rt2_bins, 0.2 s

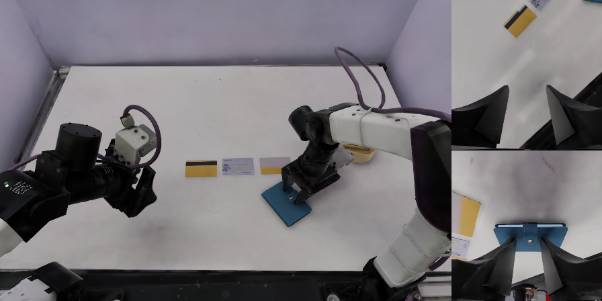R 242 -178 26, 1 0 -100, -85 -53 -1, 36. L 197 162 151, 54 -52 -66, -70 -72 0, 60. Camera -123 2 705, 59 -2 -80, -3 -100 0

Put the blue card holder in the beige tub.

0 128 128 129 128 128 128 190 128 128 128 128 128 128 88
